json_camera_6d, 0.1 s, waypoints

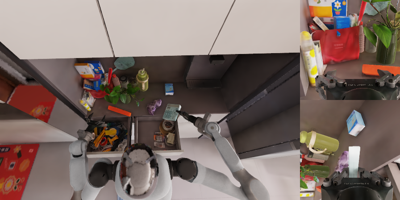R 216 91 1090, -60 -32 73, 55 50 67, 23. L -405 109 1106, 20 -70 69, 98 17 -12, 102. Camera 1327, 0 -48 -88
{"right": {"position": [0.216, 0.091, 1.090], "rotation": [0.578, -0.806, 0.125, 0.552, 0.500, 0.667], "gripper": 0.023}, "left": {"position": [-0.405, 0.109, 1.106], "rotation": [0.034, -0.698, -0.715, 0.979, 0.168, -0.117], "gripper": 0.102}}

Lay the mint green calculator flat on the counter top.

{"right": {"position": [0.286, 0.008, 1.146], "rotation": [0.745, -0.666, 0.044, 0.521, 0.622, 0.585], "gripper": 0.005}, "left": {"position": [-0.405, 0.109, 1.106], "rotation": [0.034, -0.698, -0.715, 0.979, 0.168, -0.117], "gripper": 0.102}}
